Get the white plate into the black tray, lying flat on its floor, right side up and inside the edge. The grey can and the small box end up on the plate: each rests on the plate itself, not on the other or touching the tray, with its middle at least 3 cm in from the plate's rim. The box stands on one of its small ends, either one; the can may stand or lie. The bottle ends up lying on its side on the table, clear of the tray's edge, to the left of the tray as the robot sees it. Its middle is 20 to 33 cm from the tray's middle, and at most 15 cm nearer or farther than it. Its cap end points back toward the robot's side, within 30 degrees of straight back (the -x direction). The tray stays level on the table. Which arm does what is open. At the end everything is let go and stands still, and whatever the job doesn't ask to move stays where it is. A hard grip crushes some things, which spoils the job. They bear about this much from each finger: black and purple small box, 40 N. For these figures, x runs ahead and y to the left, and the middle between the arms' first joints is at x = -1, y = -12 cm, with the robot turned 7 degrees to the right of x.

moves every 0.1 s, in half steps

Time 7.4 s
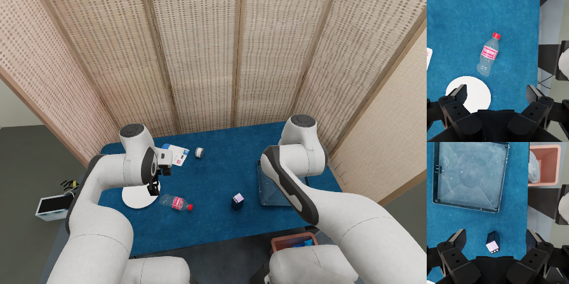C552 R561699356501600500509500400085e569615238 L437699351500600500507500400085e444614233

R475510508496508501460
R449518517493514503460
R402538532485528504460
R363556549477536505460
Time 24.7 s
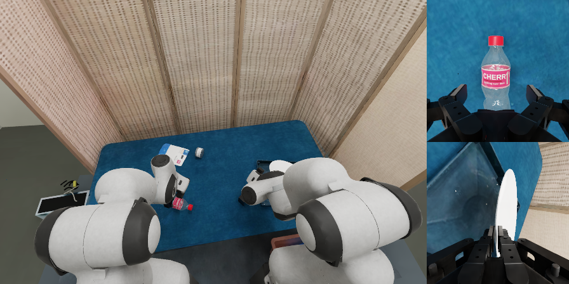C552 R574743375557565551548424543006e563607283 L445752359500600500466499406085e442607278

hold
hold
hold
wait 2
R496528499497498504494 L499526504500500498500
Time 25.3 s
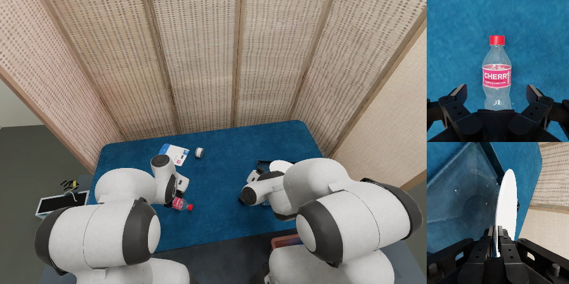C552 R575743374557565551548424543006e563607283 L445752360500600500467500406085e442607278

R492554499493494507494 L501552508502498498500
R491584493490496513494 L499586506
R492610487486502514494 L499618504
R490622484482504515494 L500622502
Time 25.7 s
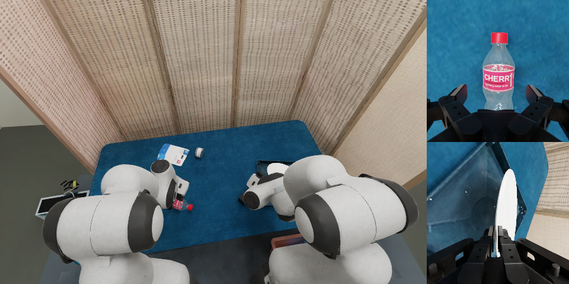C552 R573750372552568552549426546006e563608287 L444759360500600504468504405085e442608285

R486626488482506515494 L501616504494500501500
R482616497482506515526 L505586507494502501460
R483604504484506514526 L508558513494502499460
R487582504486506510525 L509534520496500499460
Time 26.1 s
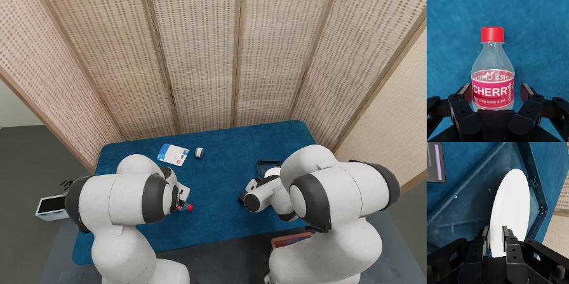C552 R571760370549573548553431550019e564610298 L443769358499600502467502405069e444612298

R493562505491506509513 L507522519498500498473
R495544507493506507500 L506518517498500498485
R497532508495506505500 L506522513496500497485
R486508496495508505500 L507500505494506499486
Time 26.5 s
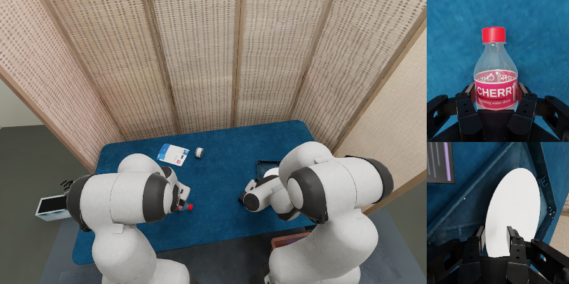C552 R570764369548575546555434551032e564612303 L444770359500600503467503405056e444612298

R476490482495512505500 L510478498490510501490
R469466475495522509540 L535448511490520501490
R464440472494526511540 L561416527492526501490
R478432485493544519538 L603414554496538499490
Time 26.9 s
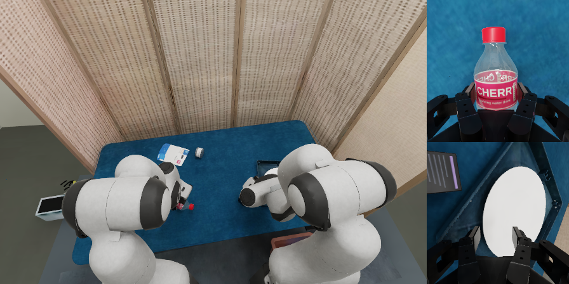C552 R567762367548578539562438548047e563611299 L446766359499600499461499408056e444611295

R495432495494558529525 L635426571498548500490
R511442506494572538512 L660456578498558500490
R522452513496580544500 L670484582496566501490
R530462517499586546500 L672504584494568501490
